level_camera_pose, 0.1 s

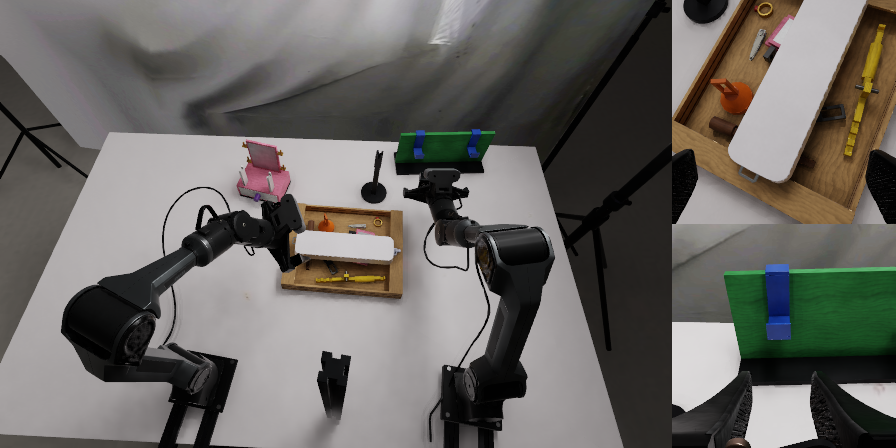R 250 809 622, -5 34 94, 100 5 4, 34. L -89 769 414, 50 80 33, 34 16 -92, 100. Camera 930, 0 86 51, 100 0 0
R562702406495534594600505504034 L478692354550580533534516408100

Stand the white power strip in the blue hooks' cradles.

R566699395495546589600505503034 L484696357551583521522511403100
